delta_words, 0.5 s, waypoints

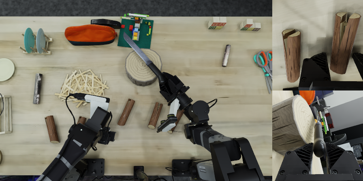R 101 745 196, -62 8 78, 23 -93 28, 24. L -159 857 -31, 0 100 0, 98 0 -19, 58. Camera 870, 0 98 19, 100 0 0

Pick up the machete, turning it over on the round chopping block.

R left 4 down 10 near 9 tipaway 13 ccw 3 tipright 16 close 24 L right 0 tipaway 0 close 1
